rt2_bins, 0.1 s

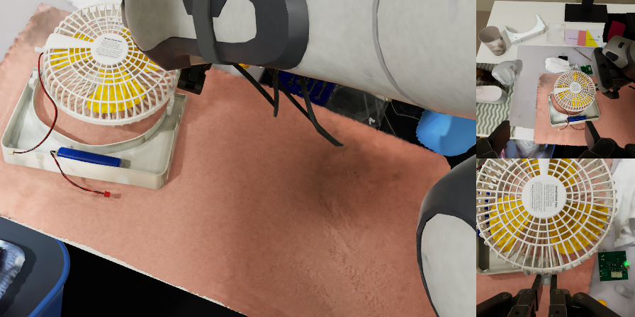R 501 193 73, -1 21 -98, 99 11 2, 13. L 348 363 398, 50 0 -87, 1 -100 0, 88. Camera -3 2 860, 47 11 -88, 31 -95 4

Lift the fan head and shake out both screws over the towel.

0 129 119 127 130 128 129 254 128 128 128 128 128 128 0
